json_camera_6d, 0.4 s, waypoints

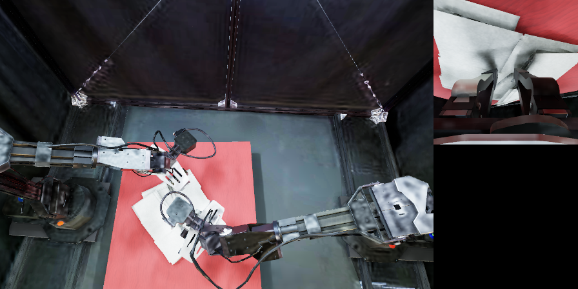R -80 222 708, -49 9 87, -54 75 -38, 21. L -119 86 785, 23 21 95, -71 -63 31, 31. Camera 848, 1 -45 -89
{"right": {"position": [-0.080, 0.222, 0.708], "rotation": [0.687, 0.654, 0.315, -0.538, 0.750, -0.384], "gripper": 0.021}, "left": {"position": [-0.119, 0.086, 0.785], "rotation": [-0.662, 0.749, -0.008, -0.713, -0.627, 0.314], "gripper": 0.031}}

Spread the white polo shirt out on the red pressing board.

{"right": {"position": [-0.076, 0.228, 0.722], "rotation": [0.702, 0.648, 0.297, -0.544, 0.756, -0.363], "gripper": 0.021}, "left": {"position": [-0.127, 0.090, 0.793], "rotation": [-0.667, 0.744, -0.036, -0.718, -0.630, 0.294], "gripper": 0.030}}
